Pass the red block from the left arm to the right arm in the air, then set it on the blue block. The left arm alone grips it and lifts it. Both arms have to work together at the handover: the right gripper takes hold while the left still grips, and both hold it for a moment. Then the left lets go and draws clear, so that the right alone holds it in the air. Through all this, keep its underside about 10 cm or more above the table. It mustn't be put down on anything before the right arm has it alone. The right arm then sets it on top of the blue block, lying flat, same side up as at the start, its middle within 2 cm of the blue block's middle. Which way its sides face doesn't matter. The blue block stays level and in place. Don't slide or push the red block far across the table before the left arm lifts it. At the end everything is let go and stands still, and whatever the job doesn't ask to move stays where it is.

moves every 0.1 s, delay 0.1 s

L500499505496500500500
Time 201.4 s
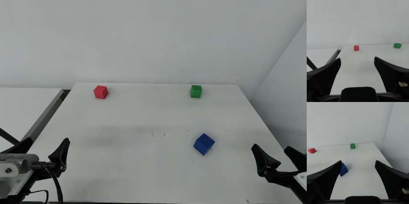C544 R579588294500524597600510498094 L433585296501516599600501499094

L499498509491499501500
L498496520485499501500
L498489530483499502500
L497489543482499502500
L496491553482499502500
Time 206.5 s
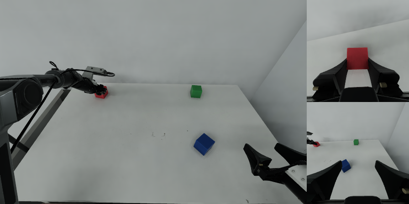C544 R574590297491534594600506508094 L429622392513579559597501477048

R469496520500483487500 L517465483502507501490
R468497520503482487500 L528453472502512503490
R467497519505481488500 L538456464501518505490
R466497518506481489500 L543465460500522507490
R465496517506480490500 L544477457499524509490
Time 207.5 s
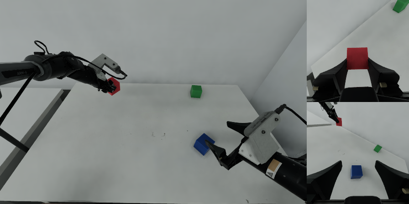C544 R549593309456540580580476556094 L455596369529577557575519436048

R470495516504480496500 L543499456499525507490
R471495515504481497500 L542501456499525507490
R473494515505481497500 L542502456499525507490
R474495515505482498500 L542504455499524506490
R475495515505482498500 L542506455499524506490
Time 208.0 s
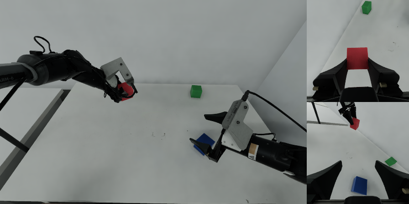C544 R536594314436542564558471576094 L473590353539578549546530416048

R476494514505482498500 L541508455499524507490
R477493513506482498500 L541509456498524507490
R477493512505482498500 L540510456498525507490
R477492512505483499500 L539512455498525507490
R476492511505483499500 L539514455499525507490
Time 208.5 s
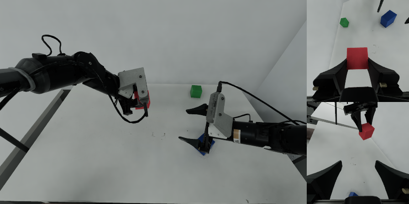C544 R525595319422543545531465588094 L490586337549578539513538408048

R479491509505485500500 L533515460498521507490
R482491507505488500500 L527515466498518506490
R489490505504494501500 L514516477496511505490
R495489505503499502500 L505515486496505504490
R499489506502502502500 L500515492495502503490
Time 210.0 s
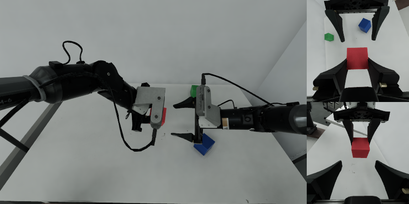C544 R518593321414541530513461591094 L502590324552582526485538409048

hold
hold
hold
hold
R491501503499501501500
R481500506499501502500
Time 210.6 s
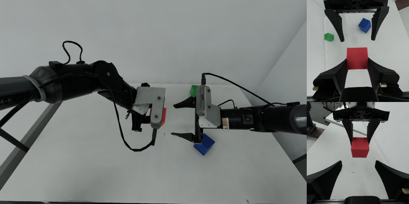C544 R518593322415542531514460591094 L502590324552582526485538409048

R474500507498501503500
R472503507498501502500
R477504506
R482504505
R488503504
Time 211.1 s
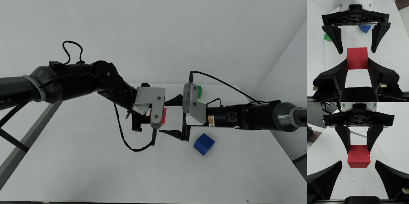C544 R508593324414540532515461591094 L502590324552582526485538409048

R492503503
R495502502
R497502501
R498502501
R499503501
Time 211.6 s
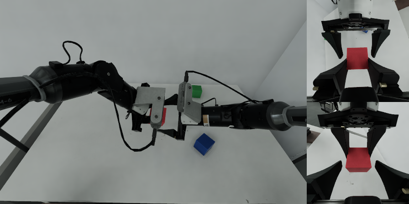C544 R506593325414540532516461591094 L502590324552582526485538409048

R499503501499499500484
R498502500499499500484
R498501500499499500460
R499501499499500500460
R499501499500500500460
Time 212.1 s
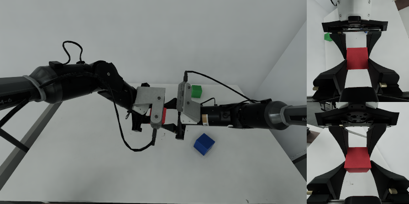C544 R505593325414540532516462591056 L502590324552582526485538409048

R500500499500500500460
R500500499500500500460
R500501500500500500460
R500500499
hold
L500501499500500500540
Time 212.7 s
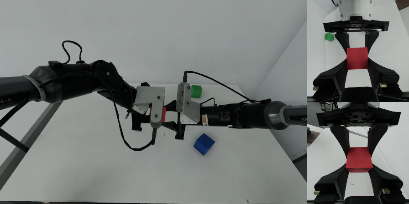C544 R505593325414540532516462591048 L502590324552582526486538409048

L500501499500500500540
L500500499500500500539
L499500499500500500520
L493496498500500500505
L487492498
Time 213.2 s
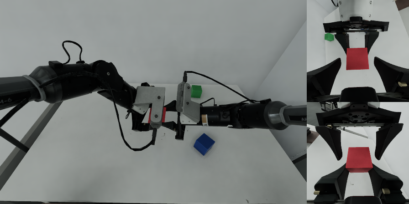C544 R505593325414540531516462591048 L502590324552582526486538409093

R507500499498503501490 L475486497501499502500
R513500498497506501490 L466481497501499503500
R525499497494512501490 L460482497502498505500
R535497497492517501490 L457485498502498508500
R541498497490521502490 L461490500502498508500
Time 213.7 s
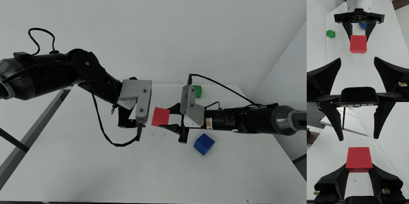C544 R510594323416541536522466591048 L492583322550583527487538408093

R543500496490522503490 L466494501501498507500
R543503496490522503490 L478497502501499505500
R543505496490522503490 L488498503501500503500
R542509495490522503490 L494499503
R541511495489522502490 L496499503
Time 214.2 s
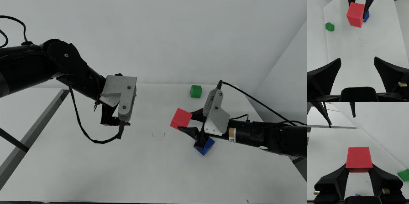C544 R527595320428544554550479584048 L483581322544585528487537408093

R540515494489522502490 L497499503
R539517494489522502490 L497499503
R538521494488521502490 L497499503
R537523494487521502490 L498499502
R531522494489517501490
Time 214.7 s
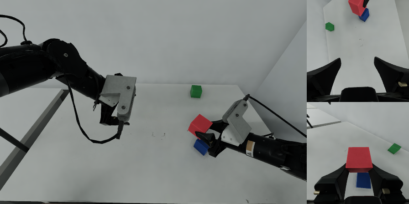C544 R542600316446551567574492566048 L482581322543586528486537408093

R526520495490514501490
R516513497493509500490
R508508499496504500490
R503505499
R501504499
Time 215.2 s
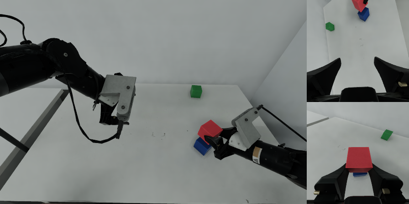C544 R550605315456556570584499554048 L482581323543586528486538408093

R500504500
R501504500
R500504500
R499504499
R499503499
R499502499
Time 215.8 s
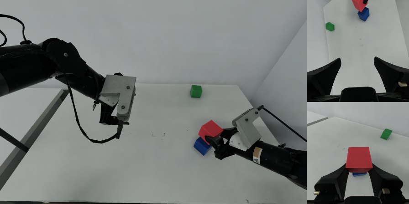C544 R551605314456557570585500553048 L482581323543586528486538408093

hold
hold
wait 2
R500504502
R501508504
R501512504501500499490
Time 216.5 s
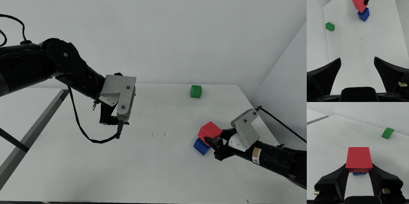C544 R550607314456558569584500555048 L482581323543586528486538408093

R502513502
R501512501
R500509500
R500506500
R499504499
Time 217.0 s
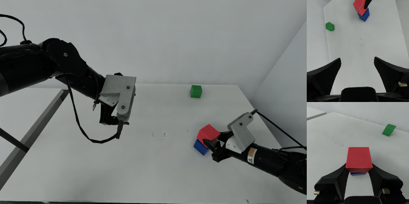C544 R551612315457559568584499554048 L482581323543586528486538408093

R499502499
hold
R499500499
hold
R499500499501500500540
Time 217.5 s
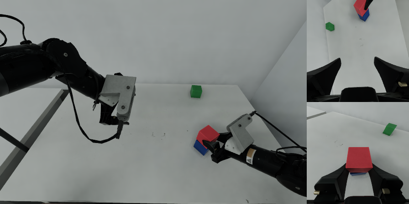C544 R551613315456558569584499554048 L482581323543586528486538408093

R499500499501500500540
R498500499501500500538
R498499498501499500518
R500493494
R503487491
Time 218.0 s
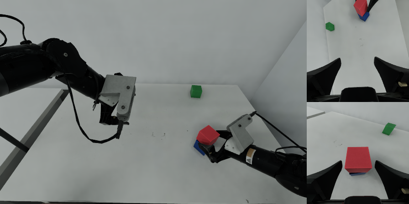C544 R551613316457558569585499553093 L482581323543586528486538408093

R507473486
R512463482
R512463484
R512467490
R511480497499503498500
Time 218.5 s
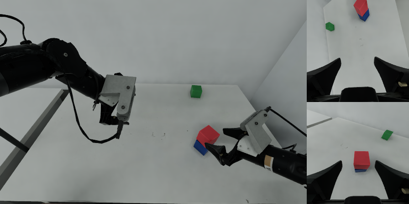C544 R552601309453556568582500557093 L482581323543586528486538408093

R510490502500505498500
R509496506500505499500
R509496508501505499500
R509497508501505499500
R510497509501506498500
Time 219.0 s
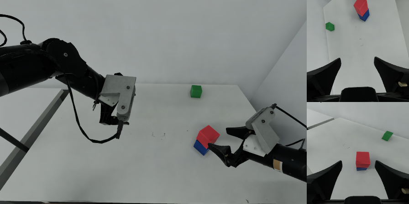C544 R552598307452557567581500558093 L482581323543586528486538408093

R509498508501505498500
R508499506501504499500
R504500503
R503500502
R502500501
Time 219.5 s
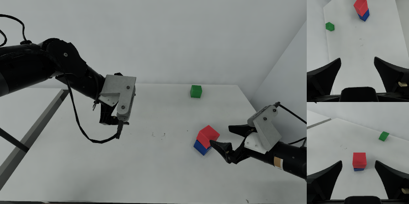C544 R554597309455557569584499555093 L482581323543586528486538408093

hold
hold
hold
hold
hold
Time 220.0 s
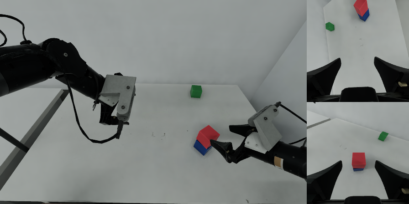C544 R555597309456557570584499554093 L482581323543586528486538408093

hold
hold
hold
hold
hold
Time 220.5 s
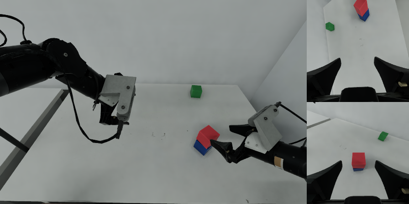C544 R555597309456557570584499554093 L482581323543586528486538408093

hold
hold
hold
hold
hold
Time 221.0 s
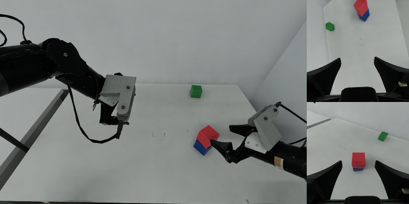C544 R555597309456557570584499554093 L482581323543586528486538408093

done
